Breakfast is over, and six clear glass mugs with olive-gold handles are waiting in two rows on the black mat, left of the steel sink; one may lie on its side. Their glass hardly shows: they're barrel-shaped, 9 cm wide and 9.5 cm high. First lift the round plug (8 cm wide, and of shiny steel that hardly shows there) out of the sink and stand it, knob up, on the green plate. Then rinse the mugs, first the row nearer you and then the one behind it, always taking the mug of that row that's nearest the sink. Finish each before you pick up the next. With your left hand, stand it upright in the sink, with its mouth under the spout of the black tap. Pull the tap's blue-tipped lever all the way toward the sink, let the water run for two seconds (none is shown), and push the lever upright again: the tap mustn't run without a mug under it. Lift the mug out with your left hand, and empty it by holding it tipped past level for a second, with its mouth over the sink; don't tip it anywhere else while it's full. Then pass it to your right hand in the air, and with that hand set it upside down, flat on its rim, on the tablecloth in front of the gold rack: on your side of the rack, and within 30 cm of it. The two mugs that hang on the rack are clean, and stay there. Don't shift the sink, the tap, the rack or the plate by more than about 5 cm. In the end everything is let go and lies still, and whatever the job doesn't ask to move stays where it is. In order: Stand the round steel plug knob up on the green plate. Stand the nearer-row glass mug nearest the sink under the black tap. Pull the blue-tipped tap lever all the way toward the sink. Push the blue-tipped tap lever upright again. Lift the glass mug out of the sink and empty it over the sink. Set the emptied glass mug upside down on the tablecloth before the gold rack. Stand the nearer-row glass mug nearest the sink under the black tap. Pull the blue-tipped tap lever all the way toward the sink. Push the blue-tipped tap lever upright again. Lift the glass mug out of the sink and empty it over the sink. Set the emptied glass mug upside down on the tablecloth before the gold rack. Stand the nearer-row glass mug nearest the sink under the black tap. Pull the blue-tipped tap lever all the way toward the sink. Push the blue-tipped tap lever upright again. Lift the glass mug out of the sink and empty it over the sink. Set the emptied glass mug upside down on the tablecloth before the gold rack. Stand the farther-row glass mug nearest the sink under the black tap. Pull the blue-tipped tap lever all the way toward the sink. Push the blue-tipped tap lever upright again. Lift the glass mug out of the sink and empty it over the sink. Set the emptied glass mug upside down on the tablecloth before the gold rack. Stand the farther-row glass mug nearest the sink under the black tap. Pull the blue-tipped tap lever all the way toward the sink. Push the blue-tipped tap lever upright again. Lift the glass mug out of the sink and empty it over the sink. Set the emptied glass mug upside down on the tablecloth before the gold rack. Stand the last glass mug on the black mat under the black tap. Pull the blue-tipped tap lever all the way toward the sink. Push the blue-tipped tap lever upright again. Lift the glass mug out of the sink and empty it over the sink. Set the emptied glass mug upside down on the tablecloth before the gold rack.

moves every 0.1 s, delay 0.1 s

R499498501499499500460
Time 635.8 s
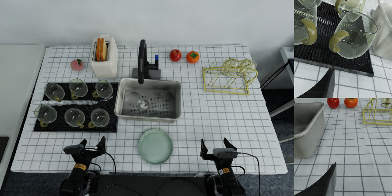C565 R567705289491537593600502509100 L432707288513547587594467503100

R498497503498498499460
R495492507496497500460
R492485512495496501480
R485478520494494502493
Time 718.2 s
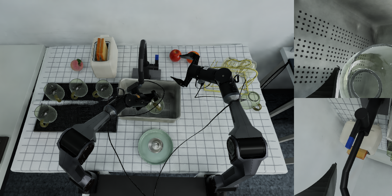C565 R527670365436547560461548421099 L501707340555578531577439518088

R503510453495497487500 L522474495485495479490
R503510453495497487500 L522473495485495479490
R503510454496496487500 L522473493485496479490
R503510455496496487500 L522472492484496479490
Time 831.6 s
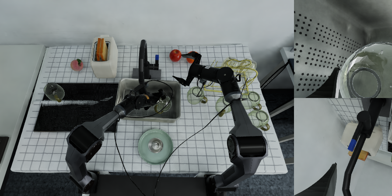C565 R529670366436548560461548421099 L510708343553577536574437524088

R507505453496497487500 L506466492486494480490
R505506453496497487500 L507464489486495479490
R503507452496497488500 L508464486485497479490
R502508452495497488500 L509465484485498479490
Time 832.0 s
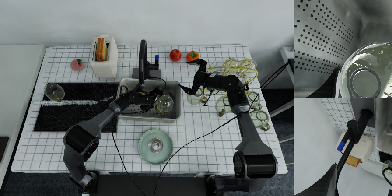C565 R534668354444556561467553422099 L509704341564572526559432542088

R502509452495497488500 L511467481484498480490
R502509452495497487500 L513468478483499480490
R502510452496497487500 L516468477483500479490
R502510452496497487500 L517468477482500479490
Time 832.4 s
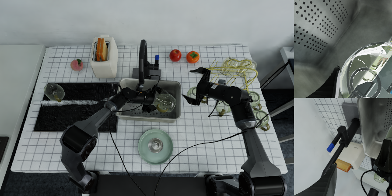C565 R537667341453563562473556422099 L511698338576563517545431557088

R503511453495497488500 L520467479483501478490
R503511457495498489500 L520468482485501479490
R502512466495498491500 L517473486488501483490
R502513471495498492500 L516476488489501484490
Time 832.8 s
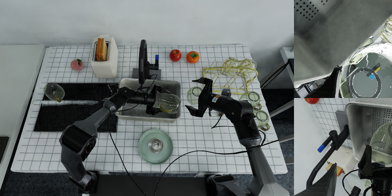C565 R538665328460567562479559422099 L515692334586550508531435570088

R502513474496497493500 L516477489489501485490
R501513476496497494500 L516476489490502485490
R500512480496497495500 L513477490492502487490
R499512483495498495500 L512477490494502488490
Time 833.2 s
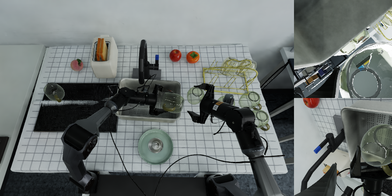C565 R540665322464569563481560423099 L518690333591541505523440577088

R499512484495498495500 L512476491495502489490
R500513484495498495500 L512476491495503489490
R500513484496497495500 L513476490495503489490
R499513486495497496500 L511477490496503490490
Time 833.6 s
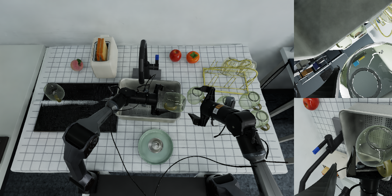C565 R540665320466570563482561423099 L520688333593536503519443580088

R499513487495497496500 L511477490497503490490
R499513487495497496500 L510476491497503490490
R499512488496497496500 L509477491498503491490
R498512490496497497500 L508479491499503493490
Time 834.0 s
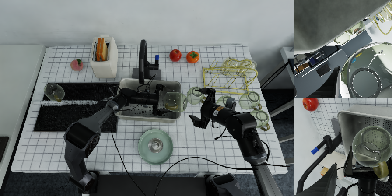C565 R541665318467570563483561423099 L521687333595532502516446582088

R498512491495497497500 L507480491500503494490
R498513492495497497500 L507480492500503494490
R497513492495497497500 L506480492500503494490
R497512492496497497500 L506480492500503494490
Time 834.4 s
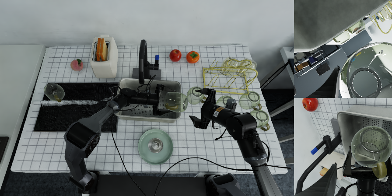C565 R541665318467571562484561422099 L522687332595532502516446583088

R498510493496498498500 L505483493500503495490
R499507496497499499500 L503486495500502496490
R500504498 L501490497
R500502499 L500494499
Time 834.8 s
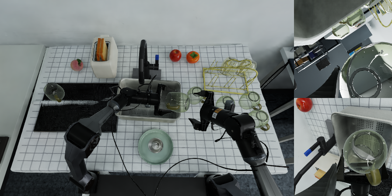C565 R540668316467573559486559420099 L523684331596528499516446583088

L500497500
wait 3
R498503503
R496506505
R492514512
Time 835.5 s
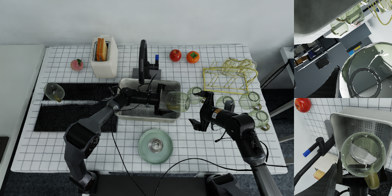C565 R540669316467574559487558420099 L523683331596527499516446583088

R489519518499500500500
R491515517
R492514515
R493513514
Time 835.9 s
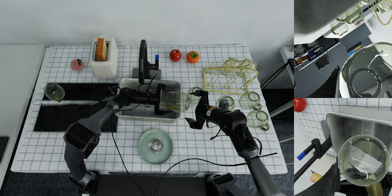C565 R537674319467575557488556418099 L523682331596527499516446583088

R493513514
R494510513
R495508511
R496507510
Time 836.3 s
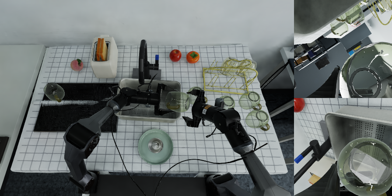C565 R535678322467575557487556418099 L523682331596527499516446583088

R496507510
R496507510
R497505508
R498505507
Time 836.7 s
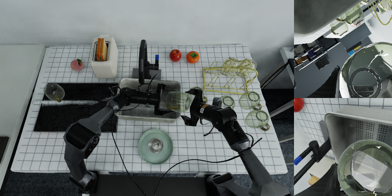C565 R534680324467575557487556418099 L523682331596527499516446583088

R498505507
R498504506
R499502506
R499501505501501500460
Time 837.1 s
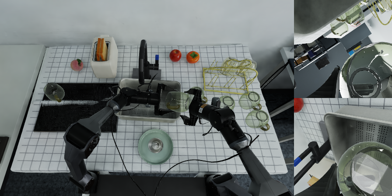C565 R534682324467575557487556418099 L523682331596527499516446583088

R500500505501501500460
R499502502500500499460
R499502501499500499460
R499502501499500500460
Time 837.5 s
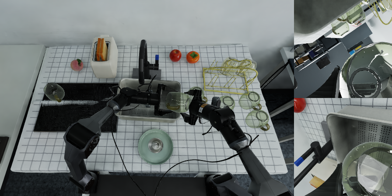C565 R534681325467574558487557419085 L523683330596527499516445582088

R499502501
hold
hold
hold
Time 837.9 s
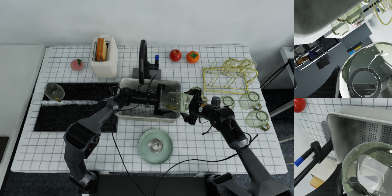C565 R534681326467574558487557419085 L523683331596527499516445582088

hold
hold
L500500500500500500514
L500500500500500500513
L501500500500500500511
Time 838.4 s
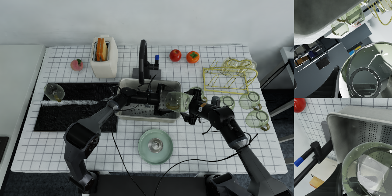C565 R534682326467575558487557419085 L523682331596527499516445582094

R500497499 L500502499
R500497499 L500502499
R500497499 L500502499
R500497499 L500502499
R503495499 L497502499
R506494498502500500490 L494503499
R513492495502498498490 L486500495501499502500
R521491493503495496490 L478498491502499503500
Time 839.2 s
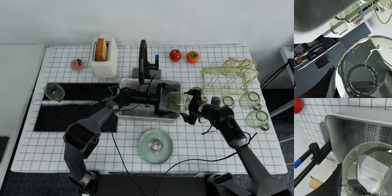C565 R534682325467575557487556418085 L523681330597526499515445582099

R528491492504492493490 L470499484504498506500
R529489493507490492490 L463504480506497508500
R523487496508492494490 L468511482505497509500
R521486498509491494490 L467518482507496511500
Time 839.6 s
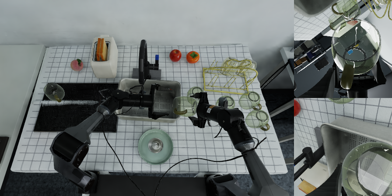C565 R543683321469579553499556417085 L515674324596526503514441580100

R521487499509491494490 L464521481509496513500
R523488499509489493490 L460523479510496515500
R524490499509489492490 L457525484511496516500
R524492500510488491490 L454527489511497517500
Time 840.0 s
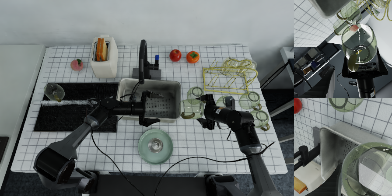C565 R550683319469579552514558420085 L505673316594533509516435574100

R523492500510489492490 L454528492511497517500
R523493500509489492490 L453530497510498518500
R523493500509489491490 L451530502509498519500
R522494500509489491490 L451530504508499519500
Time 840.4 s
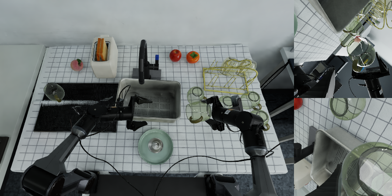C565 R557684317469580552530560426085 L491675314588543518522428566100

R522495500509489491490 L451529505507500519500
R522496501509489491490 L452529506506501519500
R523496501509489491490 L451528506505501519500
R516494502508493494490 L464524504503502515500
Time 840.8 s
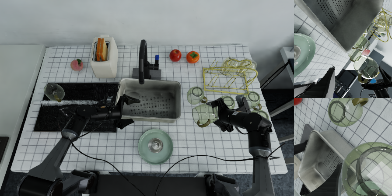C565 R564686316470580552546560434085 L477679316580555524532426559100

R516495502507493493490 L464521505503502515500
R518497501507492493490 L460520506504502516500
R522498501508490491490 L453520508505501518500
R516498502507493493490 L464518506504501514500
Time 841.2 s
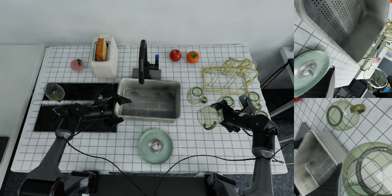C565 R570687314471580552557558442085 L467682319572563528542428555100

R516499502506492493490 L463517506504502515500
R519501502506492493490 L459517506504502516500
R523502502507490491490 L452518508505502518500
R517501503506493494490 L463517505503502514500
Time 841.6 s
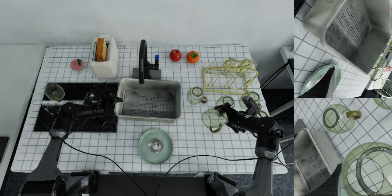C565 R575688313472580553567556451085 L456683321564570532551430550100

R516502503506492493490 L463517505502502514500
R518503503506492492490 L459517506503502516500
R522505503507490491490 L452518508503501518500
R517502504506493493490 L463518506501501514500
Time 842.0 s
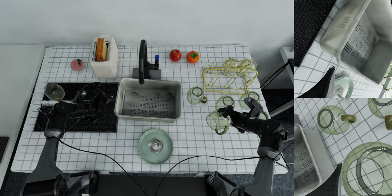C565 R580691312473580553576551461085 L446684324554575537560434545100

R517503505507493493490 L462519506501501514500
R519504505507493492490 L457520508502501515500
R523506505508491490490 L450520510502501517500
R519503506507494492490 L460518508501501514500
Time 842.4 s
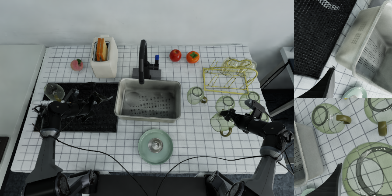C565 R585694311473580553584547472085 L436686326545579541568440541100

R520504506507494491490 L459518509501501514500
R521506506507494490490 L455518510502501516500
R524508506508493489490 L448519512503501518500
R519504506507495491490 L458518509502500514500
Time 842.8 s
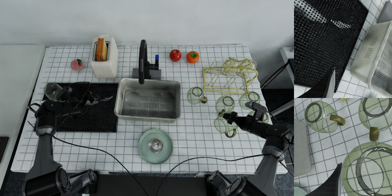C565 R590697311474580554590540483085 L425687329535582545576447538100

R519505506507495491490 L458517508501500514500
R520507506507494490490 L454517509501500515500
R523510507508493489490 L448518511502501517500
R519506506506495491490 L458517508501501514500
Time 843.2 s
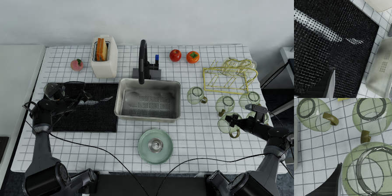C565 R594701311476579556594533494085 L415689332525583549582455535100

R518506507506495491490 L458517507501501514500
R518508507507494491490 L454517508501500515500
R520511507508493489490 L448517510502500517500
R516507506506495491490 L458516507501500514500
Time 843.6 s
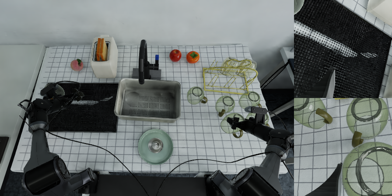C565 R598706312478579558597524504085 L404690336515583554587463533100

R515508507506496491490 L458516507501501514500
R515510508506495491490 L454516508501501515500
R516513508506493489490 L448517510501501517500
R513509506505496492490 L459516506500500513500
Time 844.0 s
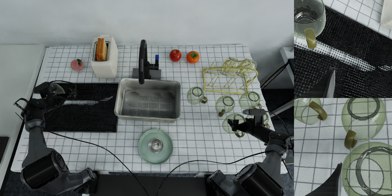C565 R601710313480578560598515513085 L392692339504581558591474531100

R512509506505497492490 L460516507500500513500
R511510506504497493490 L458516509501500514500
R511511506504497493490 L456517510501500514500
R510508505503498494490 L462516507500499512500
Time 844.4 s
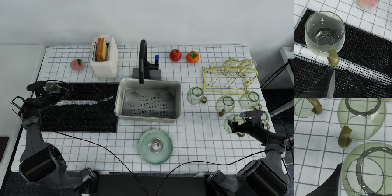C565 R603715314482577561598507520085 L382694343494578562594484529100

R508506504503499495490 L467516505499499511500
R507504504502500496490 L471516504499499509500
R507504504502500497490 L473516503499500508500
R506503504 L476516502498500507500
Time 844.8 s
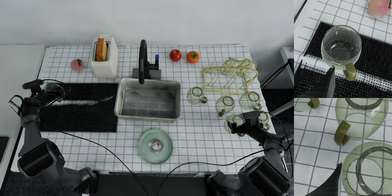C565 R604718314483577562597502523085 L374695346487576564595492529100

R505503503 L479515501498499507500
R505504501 L480515500498499506500
R505505500500501498490 L481515500498499506500
R504506500 L481516500497499505500
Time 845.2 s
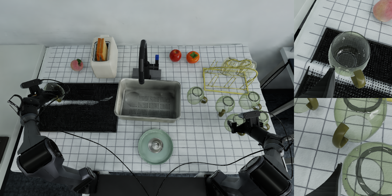C565 R605718315484576563597501524085 L371696348484574565596496529100

R504507499 L482516500497499505500
R504507499 L484515498497499504500
R504506499 L487515496497499504500
R504506498 L488514496497499503500
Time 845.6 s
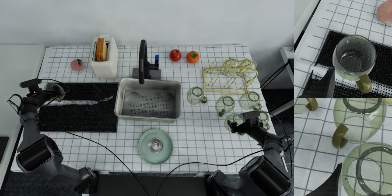C565 R605718315484575564597500524085 L369697349482573566596498529100

R503506498 L489514496497499503500
R504506498 L490515495496499502500
R503506498 L490515495496499502500
R503506498 L492513496497500502500
